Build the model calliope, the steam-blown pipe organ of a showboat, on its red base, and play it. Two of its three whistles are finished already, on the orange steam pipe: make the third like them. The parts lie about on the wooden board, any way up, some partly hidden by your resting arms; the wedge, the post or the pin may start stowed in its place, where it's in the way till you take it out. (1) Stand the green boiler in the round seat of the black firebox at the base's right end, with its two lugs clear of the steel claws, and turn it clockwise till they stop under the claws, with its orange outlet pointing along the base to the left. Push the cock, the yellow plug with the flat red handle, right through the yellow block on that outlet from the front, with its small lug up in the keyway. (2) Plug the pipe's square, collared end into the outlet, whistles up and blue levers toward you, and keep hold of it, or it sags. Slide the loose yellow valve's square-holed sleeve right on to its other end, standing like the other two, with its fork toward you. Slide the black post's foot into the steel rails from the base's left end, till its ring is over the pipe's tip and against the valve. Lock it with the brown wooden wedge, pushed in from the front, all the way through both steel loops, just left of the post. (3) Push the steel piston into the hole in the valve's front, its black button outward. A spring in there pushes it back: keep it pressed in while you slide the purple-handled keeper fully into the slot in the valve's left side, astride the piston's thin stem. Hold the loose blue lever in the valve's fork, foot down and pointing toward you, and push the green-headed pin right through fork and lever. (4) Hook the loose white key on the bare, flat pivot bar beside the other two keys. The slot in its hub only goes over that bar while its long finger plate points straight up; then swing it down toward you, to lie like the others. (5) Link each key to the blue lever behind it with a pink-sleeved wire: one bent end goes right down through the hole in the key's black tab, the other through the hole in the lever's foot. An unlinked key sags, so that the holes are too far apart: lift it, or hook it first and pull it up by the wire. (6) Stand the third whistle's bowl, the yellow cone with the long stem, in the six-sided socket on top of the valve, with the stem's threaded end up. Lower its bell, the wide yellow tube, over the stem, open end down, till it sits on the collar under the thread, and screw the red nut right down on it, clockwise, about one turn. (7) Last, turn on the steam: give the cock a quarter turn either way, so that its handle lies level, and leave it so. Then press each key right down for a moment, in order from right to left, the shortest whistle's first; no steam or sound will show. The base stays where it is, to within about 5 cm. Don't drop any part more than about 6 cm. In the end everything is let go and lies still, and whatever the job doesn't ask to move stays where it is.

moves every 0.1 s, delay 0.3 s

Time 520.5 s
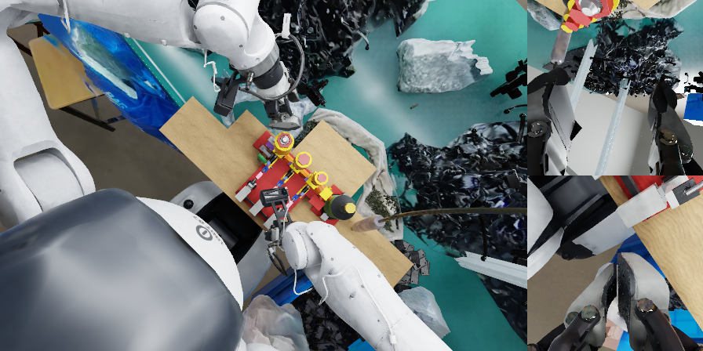C585 R507706229475597502595524520000e563593182 L516645295543584468517527595058e410578315

R498512502499498495500
R501512503500498494500
R499512502500498495500e496511516
R500511502501499495500e498511512
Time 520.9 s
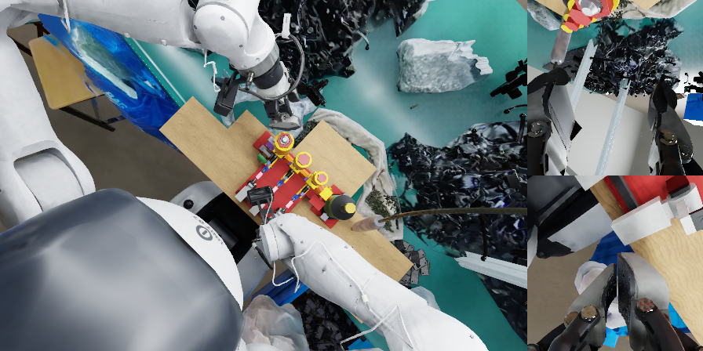C585 R505714230488599499596512525000e559596198 L516645295543584468517527595058e410578315

R500509502501499496500
R499505501
R501504502500499498500
R501505503
